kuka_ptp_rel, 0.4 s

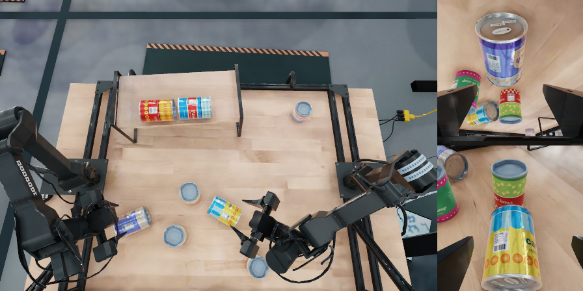R joints 35 103 56 -4 51 42, -120 -52 110, 41 77 -48, 89 -46 2, 79. L joints -66 73 49 -67 -30 -91, -139 307 113, 21 -45 -87, 92 40 2, 79. Camera -173 21 899, 33 -1 -95, 1 -100 1

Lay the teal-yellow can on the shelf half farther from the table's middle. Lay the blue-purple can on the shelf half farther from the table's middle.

R: PTP_REL {A1 0.61, A2 2.53, A3 -0.41, A4 2.88, A5 1.12, A6 1.09}
R: GRIP(79.8)
L: PTP_REL {A1 -0.29, A2 1.47, A3 -1.76, A4 3.25, A5 0.05, A6 -1.12}
L: GRIP(79.8)
